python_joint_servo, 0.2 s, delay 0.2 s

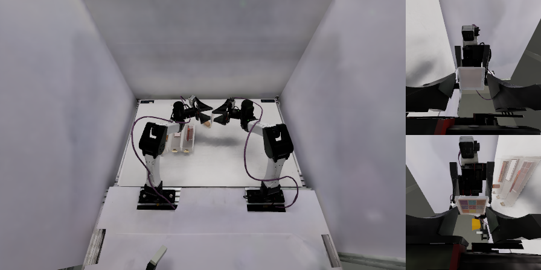R joints 14 113 69 39 -61 85, 407 -28 232, 25 97 -4, 1 -5 -100, 71. L joints -17 121 74 51 57 -94, 430 -2 231, 27 -96 4, -1 4 100, 82. Camera -196 25 966, 54 2 -84, 0 -100 -2
right.servo_j([0.246, 1.971, 1.200, 0.674, -1.067, 1.479])
right.gripper.move(0.071)
left.servo_j([-0.301, 2.119, 1.293, 0.882, 0.998, -1.636])
left.gripper.move(0.082)

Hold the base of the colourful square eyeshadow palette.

right.gripper.move(0.030)
left.servo_j([-0.305, 2.118, 1.300, 0.869, 0.990, -1.633])
